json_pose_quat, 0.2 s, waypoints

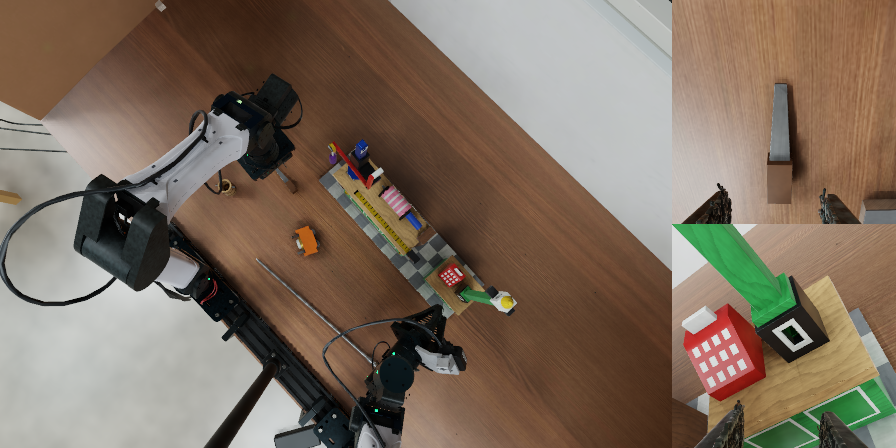R 313 -149 100, 94 1 -34, -19 -81 -55, 29. L 288 305 82, 1 -7 -100, 100 -7 1, 34. Camera 236 56 911, 7 8 -99, 72 -69 -1
{"right": {"position": [0.313, -0.149, 0.100], "rotation": [0.178, -0.781, 0.247, -0.545], "gripper": 0.029}, "left": {"position": [0.288, 0.305, 0.082], "rotation": [0.028, 0.730, 0.682, -0.022], "gripper": 0.034}}

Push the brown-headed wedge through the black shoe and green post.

{"right": {"position": [0.313, -0.150, 0.100], "rotation": [0.178, -0.782, 0.247, -0.544], "gripper": 0.030}, "left": {"position": [0.288, 0.294, 0.074], "rotation": [0.037, 0.732, 0.679, -0.038]}}
